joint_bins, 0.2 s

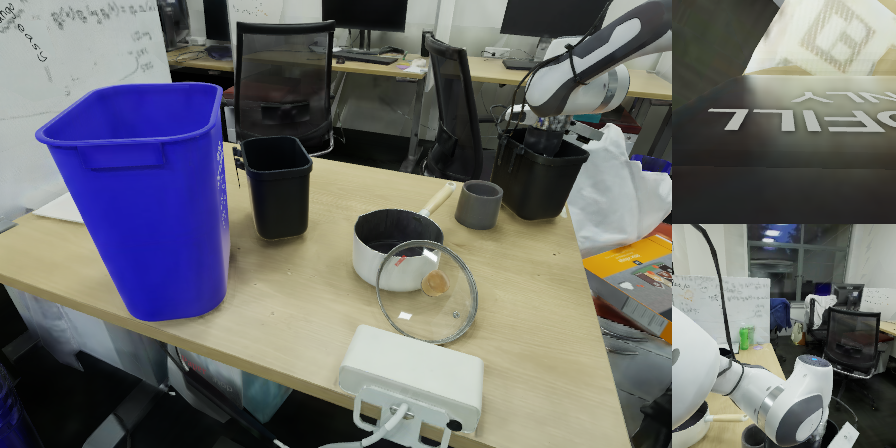R joints -41 54 10 -79 -10 132 -92, 606 -400 34, -1 1 -100, -89 46 1, 71. Camera 259 506 465, 64 -55 -53, -64 -77 2

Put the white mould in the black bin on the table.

128 124 129 127 128 124 128 201
